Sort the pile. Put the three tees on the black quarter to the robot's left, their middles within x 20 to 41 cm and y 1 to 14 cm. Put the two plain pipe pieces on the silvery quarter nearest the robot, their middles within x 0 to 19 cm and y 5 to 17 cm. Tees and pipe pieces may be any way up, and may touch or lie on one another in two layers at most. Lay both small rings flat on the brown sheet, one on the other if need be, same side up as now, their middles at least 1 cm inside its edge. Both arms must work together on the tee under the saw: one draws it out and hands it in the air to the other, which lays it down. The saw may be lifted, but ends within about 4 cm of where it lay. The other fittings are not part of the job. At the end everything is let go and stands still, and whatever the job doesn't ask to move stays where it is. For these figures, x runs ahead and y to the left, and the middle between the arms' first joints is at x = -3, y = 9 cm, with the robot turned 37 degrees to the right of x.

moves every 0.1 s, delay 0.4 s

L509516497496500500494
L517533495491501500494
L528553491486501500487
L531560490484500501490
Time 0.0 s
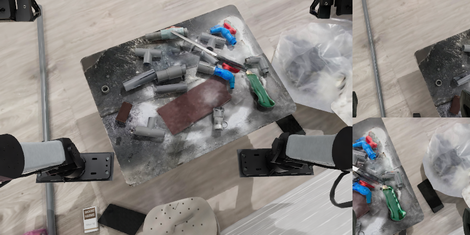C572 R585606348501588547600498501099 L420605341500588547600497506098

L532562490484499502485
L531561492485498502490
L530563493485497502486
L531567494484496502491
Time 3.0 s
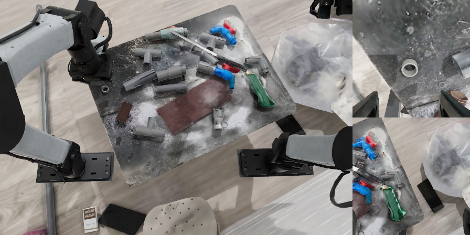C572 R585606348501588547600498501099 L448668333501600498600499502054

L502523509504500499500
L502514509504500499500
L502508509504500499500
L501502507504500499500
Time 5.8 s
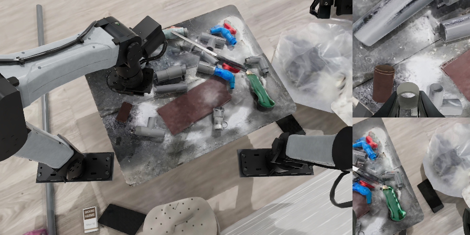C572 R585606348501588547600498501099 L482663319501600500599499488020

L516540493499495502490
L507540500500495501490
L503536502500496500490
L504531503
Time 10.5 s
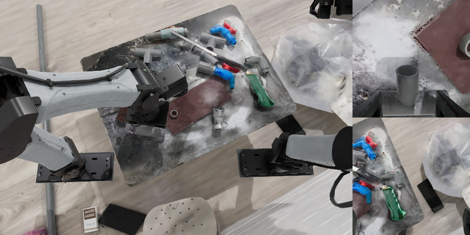C572 R585606348501588547600498501099 L486677304501600500599499488051

L496507497
L495507496498499503500
L495507496498499503500
L497505497
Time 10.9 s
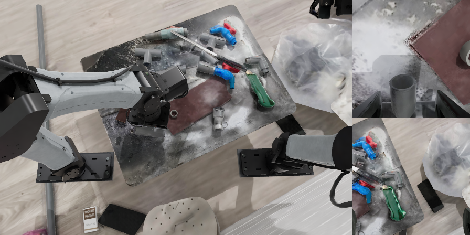C572 R585606348501588547600498501099 L487678305503600501599497488051

L498502498
hold
L500500500500500500460
L500499500500500500460
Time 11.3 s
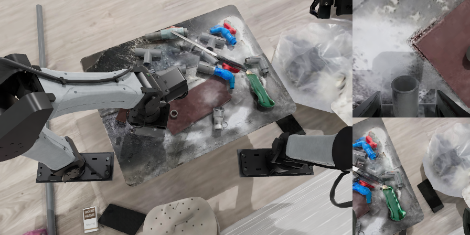C572 R585606348501588547600498501099 L486680304500600499599499489051

L500499500500500500467
L500499500500500500477
L500499500500500500477
L500499500500500500477
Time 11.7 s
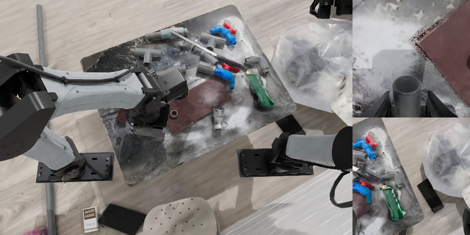C572 R585606348501588547600498501099 L486680304500600499599500489024

L500484500
L500469500
L496450510
L492435521
L476450541501498499490
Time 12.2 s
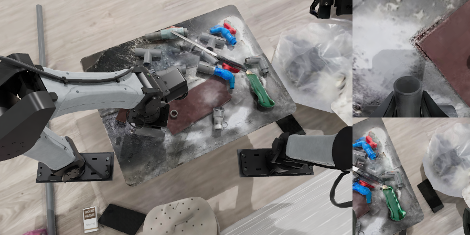C572 R585606348501588547600498501099 L485680304500600499599500489024

L461471554499498501490
L452491561498500503490
L455497563498503503490
L462497566499505501490
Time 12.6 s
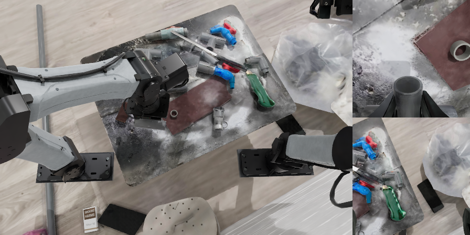C572 R585606348501588547600498501099 L485664312503600501600497493024

L464496569500505500490
L464495571501505499490
L463496570501504500490
L469511558501505500490
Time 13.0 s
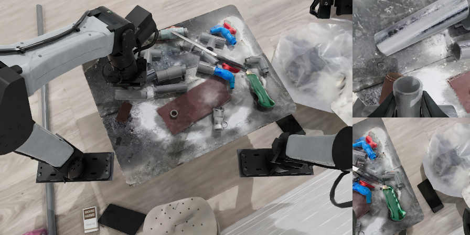C572 R585606348501588547600498501099 L468663332500600498600500503024

L475525546500505500490
L486535524500505500490
L496537516501505499490
L501531511503504499490
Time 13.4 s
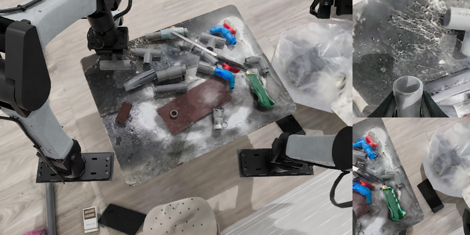C572 R585606348501588547600498501099 L456664356501600499600499506024

L502530509503504499490
L501521508503503499490
L501511508503502499490
L501504508503502499490
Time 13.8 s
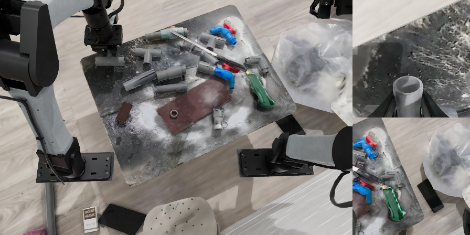C572 R585606348501588547600498501099 L452675359500600496600500504024

L501502506503502499490
L501502505
L500502503
L500501503501502499525
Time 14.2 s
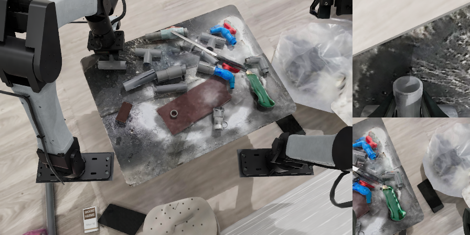C572 R585606348501588547600498501099 L452680360500600497600500503024

L500501501500501500525
L500501500500501500521
hold
hold
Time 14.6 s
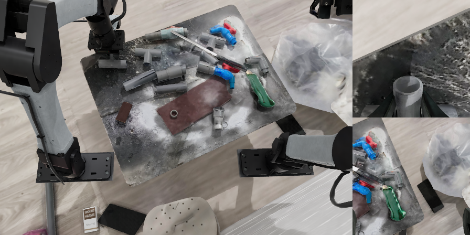C572 R585606348501588547600498501099 L452680361501600499600499502026

hold
L500481499
L500460499
L518445498500500500505
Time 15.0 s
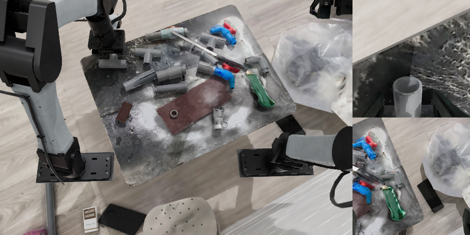C572 R585606348501588547600498501099 L452680362501600499600499501047

L536435498501502499505
L560450491501503499511
L577468483500504500508
L566494480499501500508
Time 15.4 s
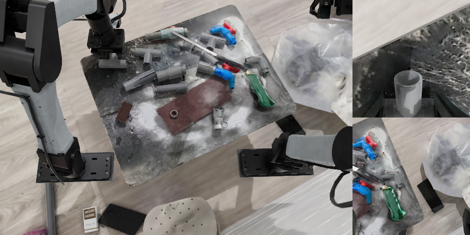C572 R585606348501588547600498501099 L452675362500600497600500501049

L548514485498498501500
L522517492497495501500
L507511500499494500500
L503501502501496499500
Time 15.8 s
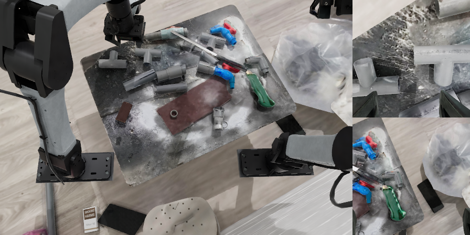C572 R585606348501588547600498501099 L475663360502600501600498491060

L503497501501497499500
L502497500
L502497500
L502497500
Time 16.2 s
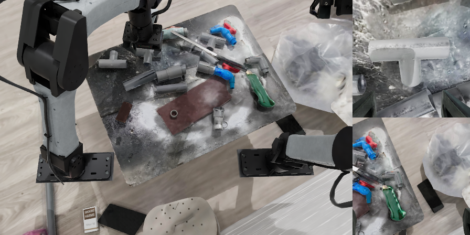C572 R585606348501588547600498501099 L480669359500600498600500493062

L502497500
L502497500
L501497500
L501497500
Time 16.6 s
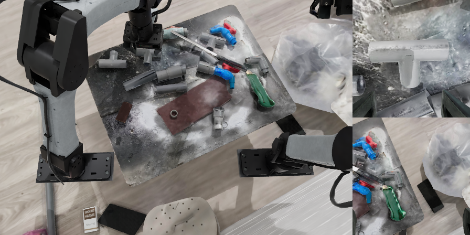C572 R585606348501588547600498501099 L480669359500600498600500495062

L501497500
L501497500
L501497501
L501498501
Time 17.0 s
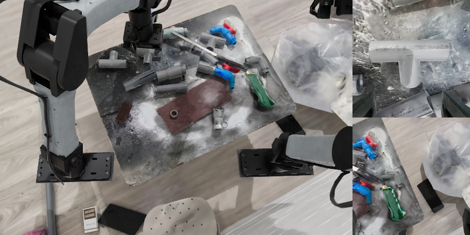C572 R585606348501588547600498501099 L480669359500600498600500495062

L500498501
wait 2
L501510500500498500490
L501520500500495500490
L501527500500495500492
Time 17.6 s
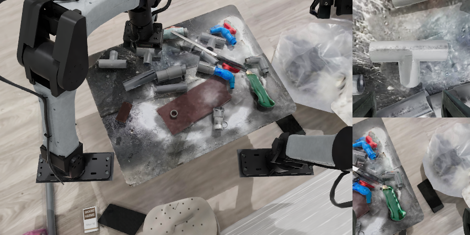C572 R585606348501588547600498501099 L480668359500600499600500495062

L499532499499495500500
L500533500499497500500
L500534500
L500528500
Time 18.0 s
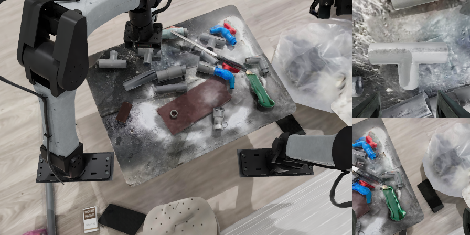C572 R585606348501588547600498501099 L480670359501600499600499498052

L500521499
L500515500
L499513498
L498513497
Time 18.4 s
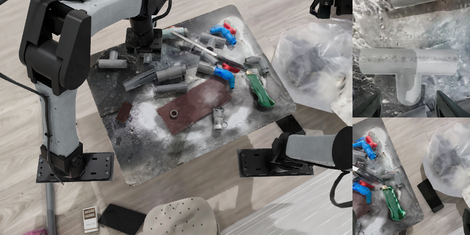C572 R585606348501588547600498501099 L480676359501600499600499500051

L498513496
L498512496
L499508497
L500503499
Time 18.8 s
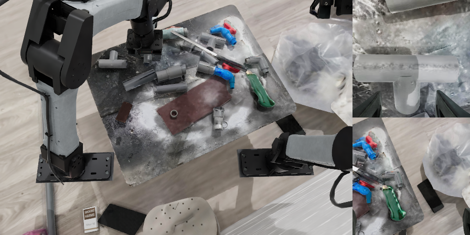C572 R585606348501588547600498501099 L481677360502600501600498500051

hold
hold
hold
L500499500500500500460
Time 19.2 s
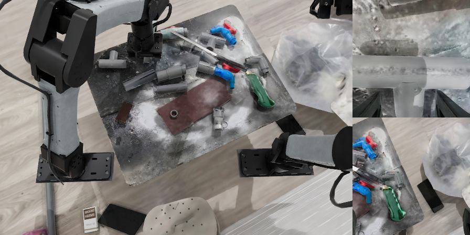C572 R585606348501588547600498501099 L480680359501600498600499500051

L500499500500500500460
L500499500500500500467
L500499500501500500475
L500499500500500500475
L500499500500500500475
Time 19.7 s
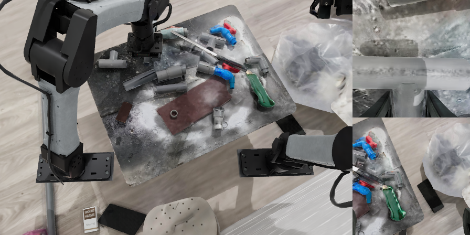C572 R585606348501588547600498501099 L480680359501600498600499501026

L500486500
L500473500
L494452496500505500490
L489434492502510500490
L471442476502525499490
L454456462502538499490
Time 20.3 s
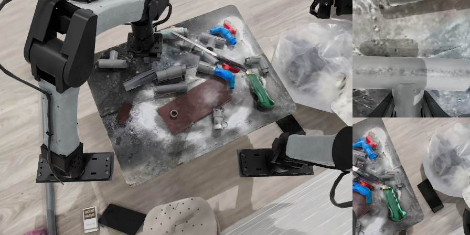C572 R585606348501588547600498501099 L480679358500600497600500501026

L440476452501547500490
L437489451500553500490
L442494456502556499490
L445495460504558498490
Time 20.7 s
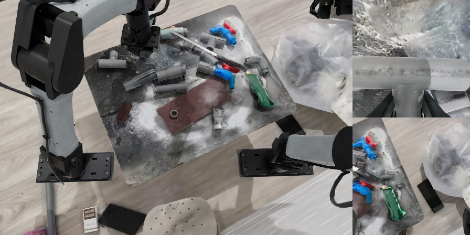C572 R585606348501588547600498501099 L475665352501600499599499484026

L459509472505549497490
L472525483505540498490
L487534497504527499490
L496533506505518499490
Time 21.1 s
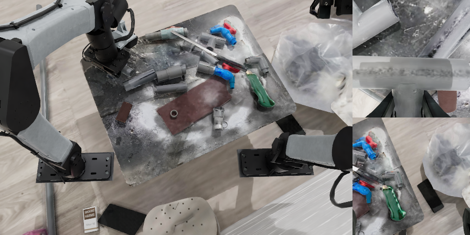C572 R585606348501588547600498501099 L454664333500600494582497442026

L500527513507510499490
L501526513506506499490
L500516511505504499490
L500507511505503499490
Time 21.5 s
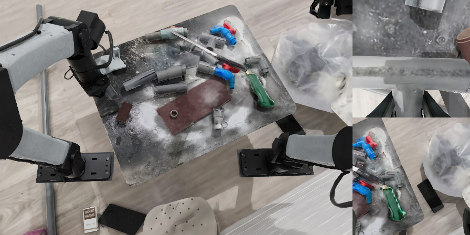C572 R585606348501588547600498501099 L446673325500600493561494421026

L500500509504502499490
L499500508504502500490
L499500506503502500490
L498500503
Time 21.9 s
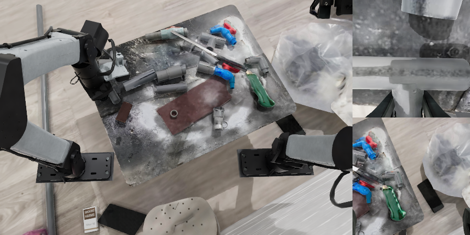C572 R585606348501588547600498501099 L447679326500600494558495419026

L498500502501501500523
L498500501500501500523
L499500501500500500520
hold
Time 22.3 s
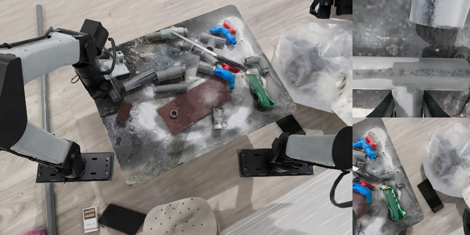C572 R585606348501588547600498501099 L447680328501600497557498418026

hold
hold
L500484500
L500469500
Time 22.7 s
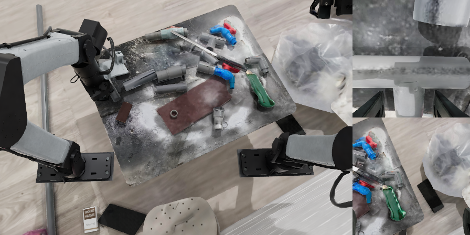C572 R585606348501588547600498501099 L446680328501600498557498418047

L508450503501501500500
L516437506501502500500
L536451509500504500511
L552472509497506501511
L560495508495506502514
